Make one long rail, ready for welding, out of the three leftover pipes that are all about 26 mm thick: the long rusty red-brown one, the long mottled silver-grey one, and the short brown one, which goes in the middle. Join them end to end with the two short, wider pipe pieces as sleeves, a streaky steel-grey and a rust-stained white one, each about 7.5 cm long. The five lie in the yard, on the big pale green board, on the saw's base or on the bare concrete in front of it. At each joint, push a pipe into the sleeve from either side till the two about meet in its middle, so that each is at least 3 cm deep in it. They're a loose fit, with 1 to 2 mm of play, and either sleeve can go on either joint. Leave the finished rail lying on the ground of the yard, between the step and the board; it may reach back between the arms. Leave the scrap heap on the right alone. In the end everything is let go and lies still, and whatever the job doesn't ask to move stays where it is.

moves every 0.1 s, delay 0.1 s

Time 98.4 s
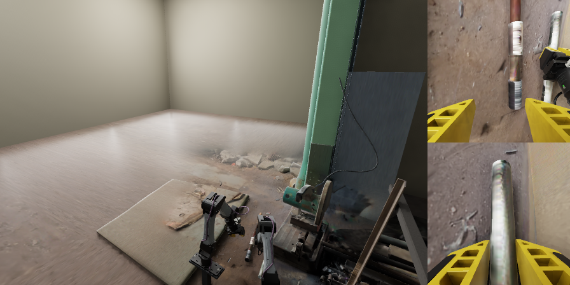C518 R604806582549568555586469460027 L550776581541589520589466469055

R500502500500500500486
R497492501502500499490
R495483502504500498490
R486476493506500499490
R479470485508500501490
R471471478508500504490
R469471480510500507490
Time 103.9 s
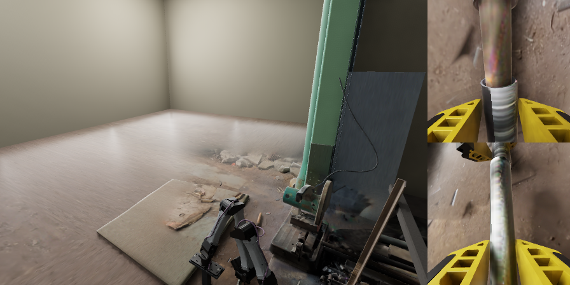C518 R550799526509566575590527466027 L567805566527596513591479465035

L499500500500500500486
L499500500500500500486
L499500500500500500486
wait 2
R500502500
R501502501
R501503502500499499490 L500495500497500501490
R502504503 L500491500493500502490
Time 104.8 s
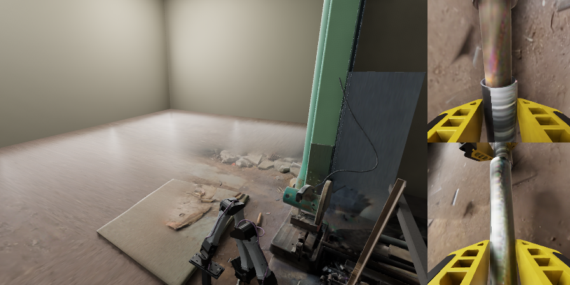C518 R549799526508565575590527467027 L567805566527596513591479465035

R503505503501499499490 L500487501491500502490
R503506502 L501485501490500502490
R502505502 L502483502491500500490
R501504502 L504482503492500499490
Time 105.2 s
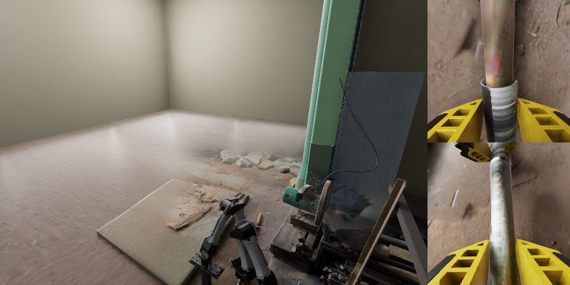C518 R550800527508565576591526468027 L566804566522597505593481468035

R501503503501499499490 L505480503492501499490
R502505502 L506478504492501498490
R503505501 L506480504494501498490
R502504500 L506482504496501497490
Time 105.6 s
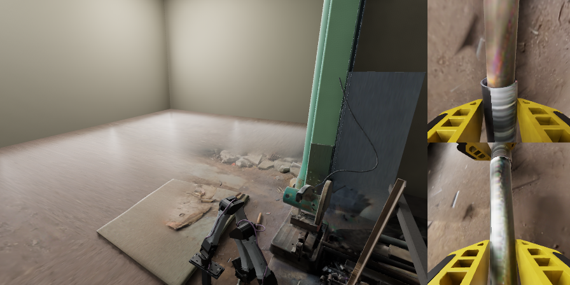C518 R550800528507564577591527469027 L566803566520598499593481469035

R502503500 L506484504498501497490
R502503500 L506484504499501496490
R502503499 L507484505499501496490
R503503499 L507484505500501496490
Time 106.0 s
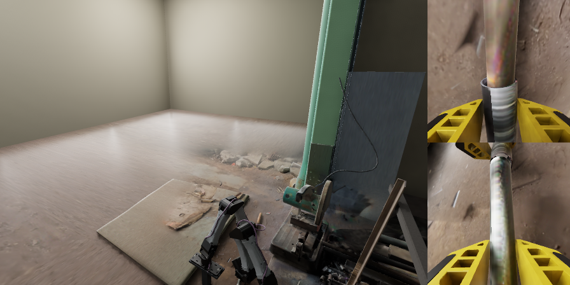C518 R550801528507564577591527469027 L565802565520598497593481470035

R503503499 L508485506500501496490
R503502499 L508488506501501496490
R503501499 L508492505501501497490
R503501499 L506496505502501497490
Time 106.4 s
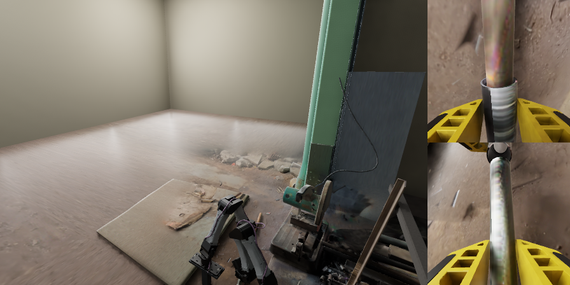C518 R550801528507564577591527469027 L566799566521598495593479469035

R503501499 L505498505502500498490
R503501499 L504498505503500498490
R503501499 L504499505502500498490
R503501499 L504499505502500498490
R503501499 L504499505
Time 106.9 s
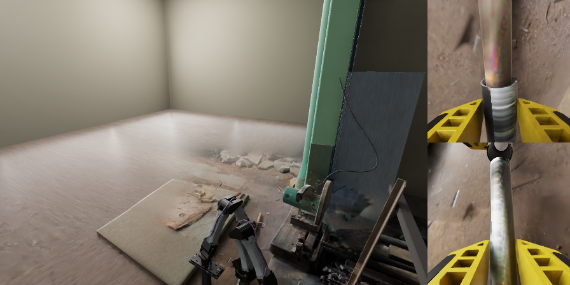C518 R550801528507564577591527469027 L566799566522597495592478468035

R503500499 L503499504
R502500499 L502499503
R502500499 L501500503
R502500499 L501500503
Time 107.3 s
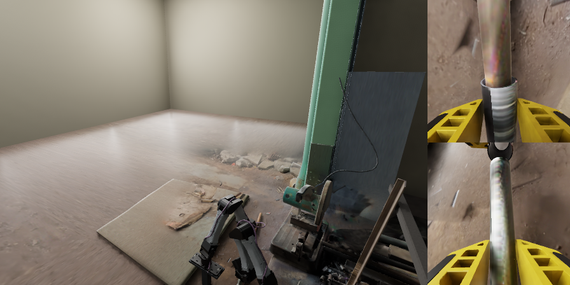C518 R550801528507564577591527469027 L567799566523597496592477468035

R502500499 L501500502
R502500499 L501500502
L501500502
hold
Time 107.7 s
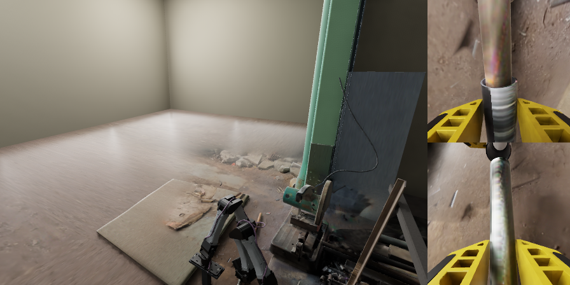C518 R551801528508564576591526468027 L567799566523597496592477468035

hold
hold
hold
R498493506
R498487512501501501490
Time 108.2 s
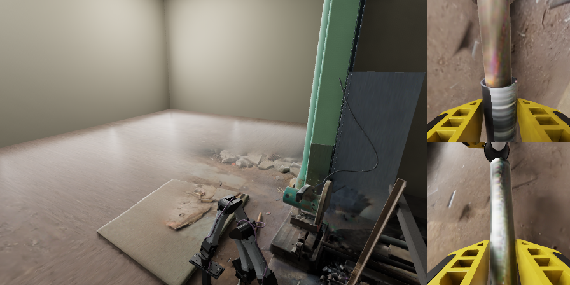C518 R551801528509564576592524468027 L567799567523597496592477468035

R498487514
R495489516503501504490
R494495513502500505490
R495498509501499505490
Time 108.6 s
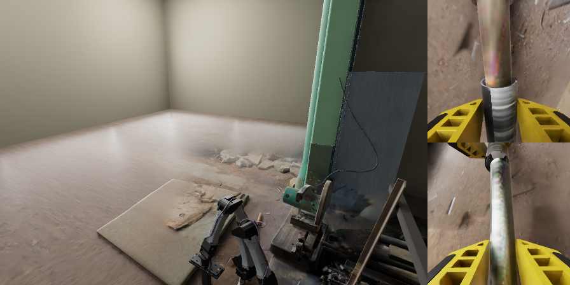C518 R553799531513564576592521466027 L567799567523597496592477468035

R494498508501499505490
R491497508502498506490
R489497508502498507490
R489497507502498507490
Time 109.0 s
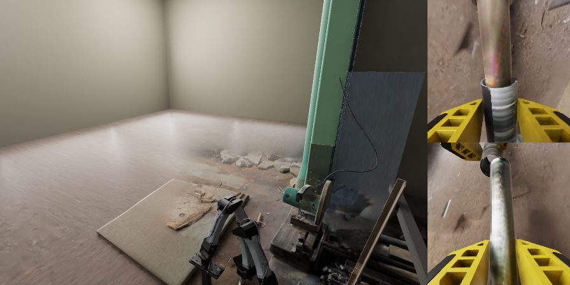C518 R554799531514564576592520466027 L567799567523597496592477468035

R488497507502498507490
R488497507502498507490
R488497507502498507490
R489497506502499507490
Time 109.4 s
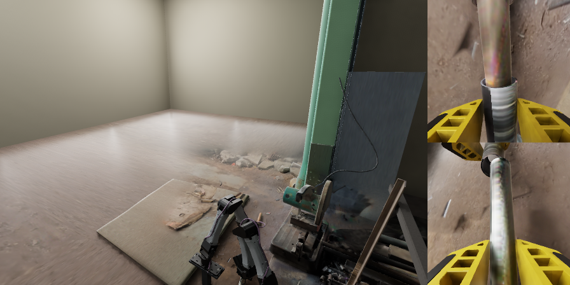C518 R553799532513564576592521467027 L567799567523597496592477468035

R491497505502499506490
R494497503502500505490
R496497503502500503490
R498498502
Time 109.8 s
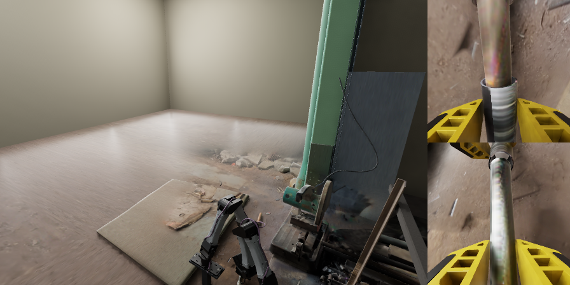C518 R551799532509564576592525468027 L567799567523597496592477468035

hold
hold
hold
hold
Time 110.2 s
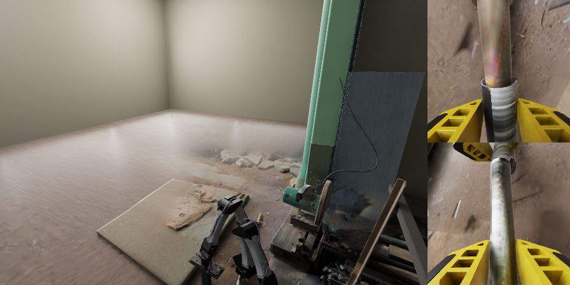C518 R551798533509563577591526468027 L567799567523597496592477468035

hold
R503503500500501500490
R504506500
R504507500
R504507500
R502503501498501500490
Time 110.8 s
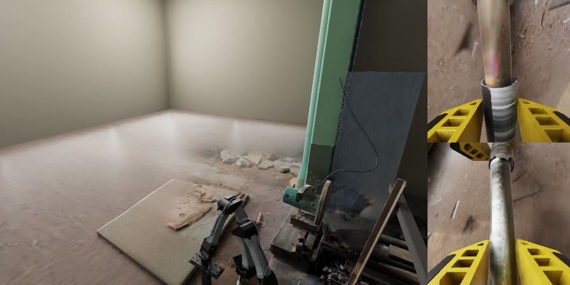C518 R552800533509563577591526467027 L567799567523597496592477468035

R501500503497500501490
R502496503494500502490
R503492502492500502490
R501493501493500502490
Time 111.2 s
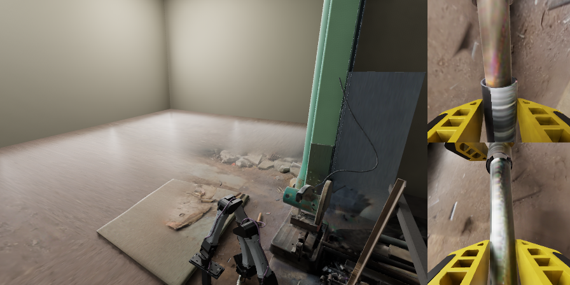C518 R552798534509566575590528465027 L568798567524597497592476468035

R501498499495499500490
R500502498497499500490 L498501497
R500502498 L498501497
R500502498 L498501497
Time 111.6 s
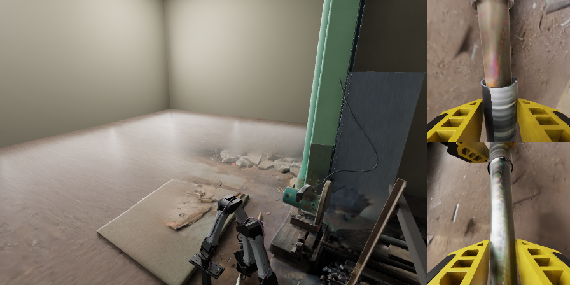C518 R552798535508567574590528465027 L568798567524597497592476468035

R500502499 L498501497
L498501497
L498501497
L498501498
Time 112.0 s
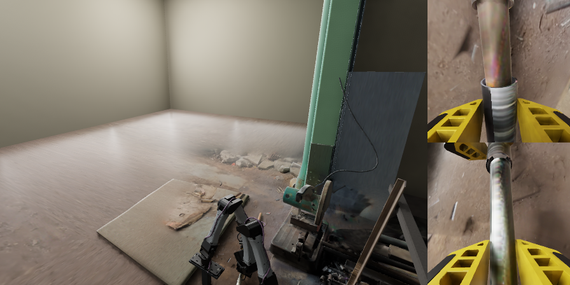C518 R552798534508569572590527465027 L568798567524597497592476468035

L498501498
L498501498
L498501498
L498501498
L498501498
L498501498
L498501498
L498501498
L498501498
L498501498
L498501498
L498501498
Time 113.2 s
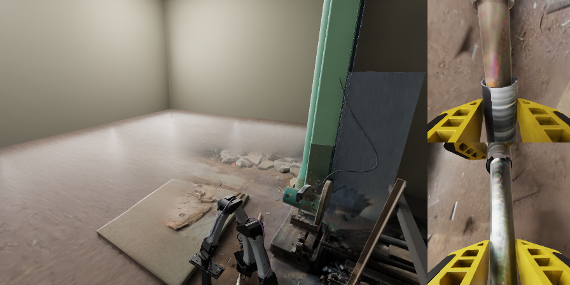C518 R552798534508569572590527465027 L568798567524597497592477468035

L499501498
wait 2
R500500500502499499490
R499500501503499498490
R500501502503499498490
R502503501502499498490
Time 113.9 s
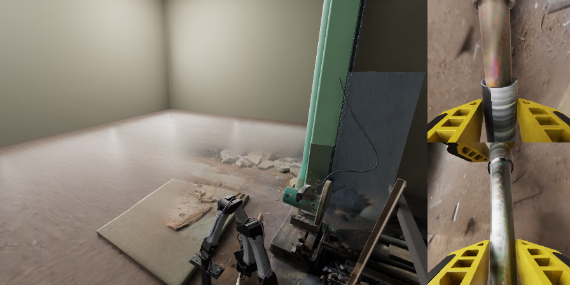C518 R552798535507568573590527466027 L567798567523597498592477468035

R503505501
R502507501
R502505502
R502503503499500499490
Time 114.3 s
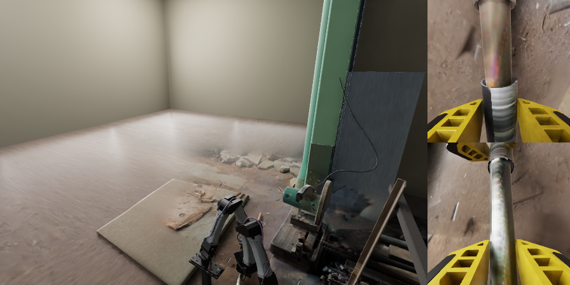C518 R552799535507567574591527467027 L567799568523597498592478468035

R503500504497501500490
R503498504496501501490
R502497502497500501490
hold
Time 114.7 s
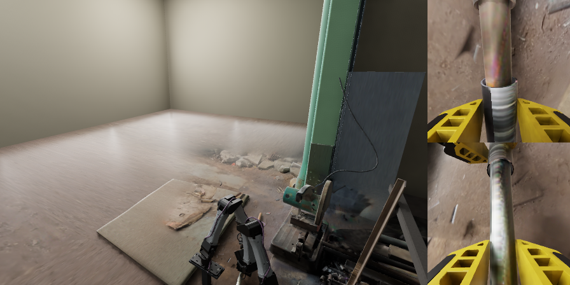C518 R553798536507569572590527466027 L567799568523597498592477469035

hold
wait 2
R501503501 L499502500501500500490
R501506502500500498490 L499503500502500499490
R502508503501500497490 L499505501504500499490
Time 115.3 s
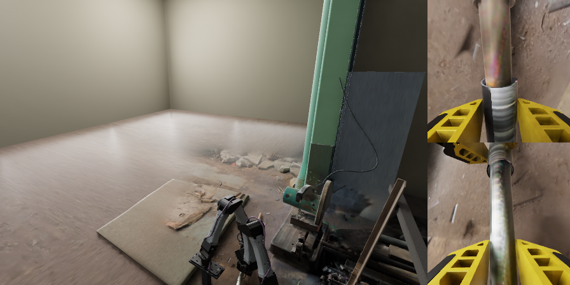C518 R553798536507569572590527466027 L567799567524597497592477469035

R502510504502500496490 L499506501505499499490
R503511505502500496490 L501506502505499499490
R504508504502501497490 L503504504505500499490
R504508504501501497490 L504505505506500498490
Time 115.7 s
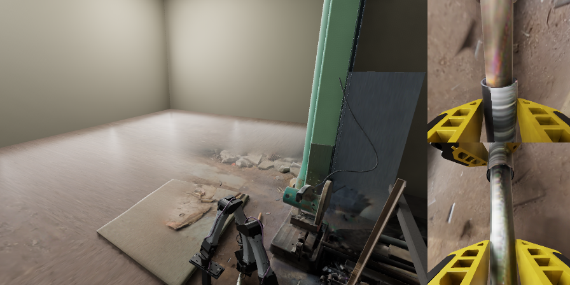C518 R553801537507569572591525467027 L566800567524597499592477468035

R505509505499501497490 L504506504507500497490
R506510506498501496490 L504508504508500497490
R507510507497502497490 L505508504508500497490
R507509507497502497490 L505508504508500498490
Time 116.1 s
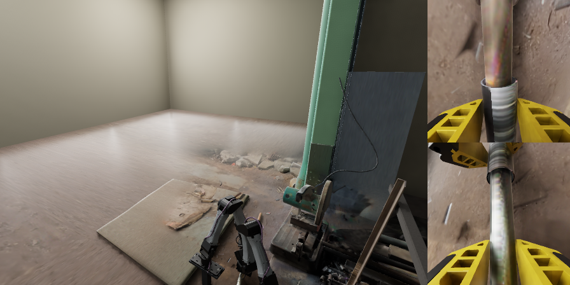C518 R553802539508570571591523467027 L566802567527596503591476468035

R507509507497501497490 L504509504508500498490
R505508504497501497490 L504508505507500499490
R505507504498500497490 L503507505506500499490
R505507505 L502506504504500500490
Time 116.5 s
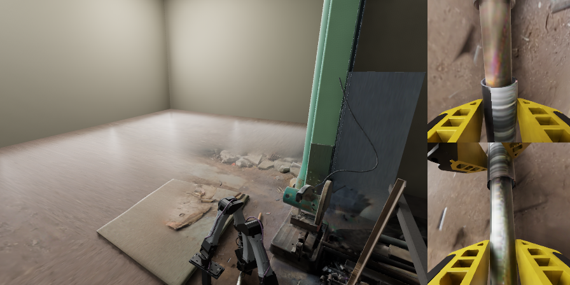C518 R554803541510571569591521465027 L567802567528596507591476466035

R505506505 L502506502503500500490
R504506504 L501506502
R503505502 L501505501
R503505502 L501504501
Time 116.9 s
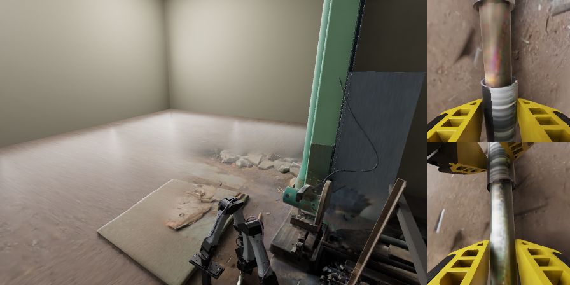C518 R555804542510572569592520466027 L567803567529595508591476466035

R502504502 L500503502
R501504502 L499503502
R501502502 L499501501
R501501502
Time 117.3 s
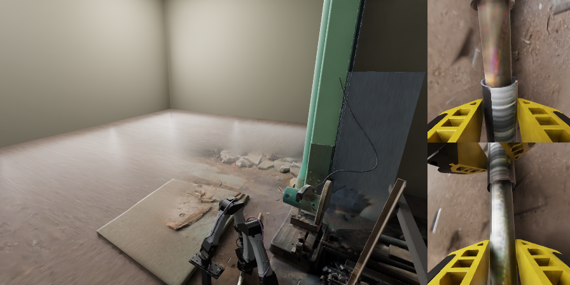C518 R555805542510572568592519466027 L567804567529595509591476466035

hold
hold
hold
hold
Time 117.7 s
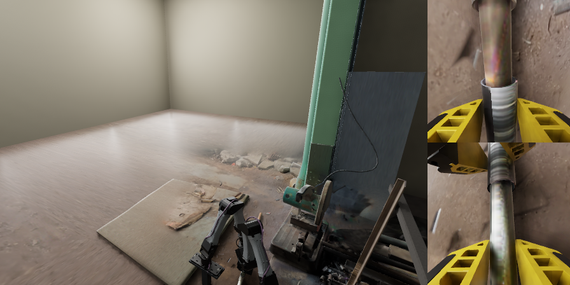C518 R555805542510572569592519466027 L567804567528595510591476466035

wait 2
L499499498
L499499498
L499499497
L499499497
L499499497
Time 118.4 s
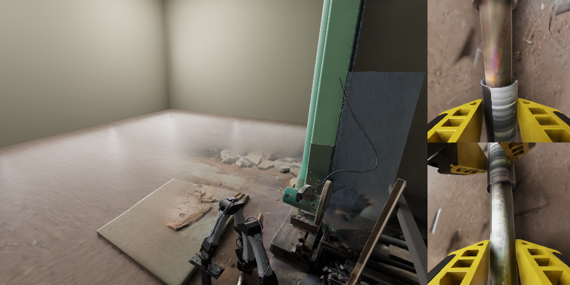C518 R555805542510572569592519466027 L567804567529595510591476466035

L499499498
L498499498
L498499498
L498499498
L498499498
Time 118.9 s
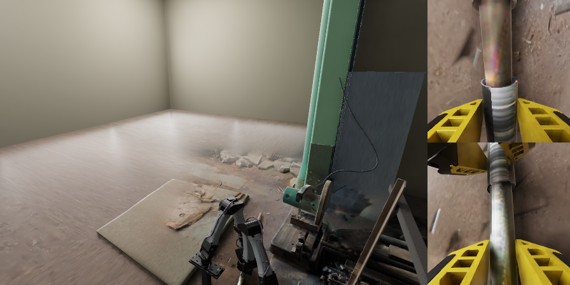C518 R555805542510572569592519466027 L567804567529595510591476466035

L498499498
L498499498
L498499498
L499499498
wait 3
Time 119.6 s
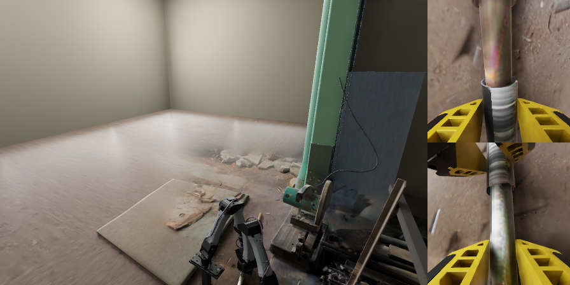C518 R555805542511572569592519466027 L567804567528595510591476466035

hold
hold
R500499499500500501518 L500499501500500500518
R500498499500500501518 L500499501500500500518
